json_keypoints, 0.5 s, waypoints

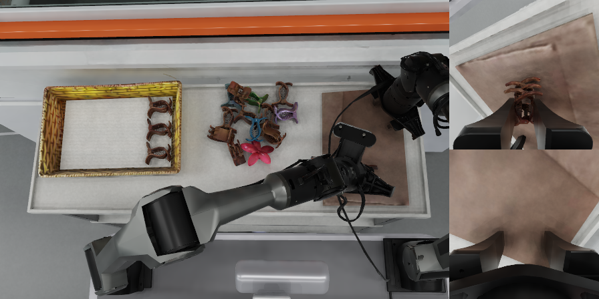R 310 -270 -59, 4 2 -100, 90 44 4, 51. L 171 -198 -37, 18 -46 -87, 47 82 -34, 19. Camera 3 0 846, 25 8 -96, -2 -100 -9
{"right": {"points": [305.2, -271.9, 60.5, 277.7, -285.2, -60.8, 341.4, -254.1, -57.9]}, "left": {"points": [149.8, -142.5, 66.9, 180.2, -182.2, -43.9, 162.1, -213.9, -30.7]}}

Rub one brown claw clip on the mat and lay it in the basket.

{"right": {"points": [300.1, -273.3, 58.7, 268.7, -288.4, -61.3, 330.7, -256.5, -61.2]}, "left": {"points": [172.4, -132.7, 61.9, 194.9, -180.9, -46.1, 185.3, -197.0, -39.1]}}
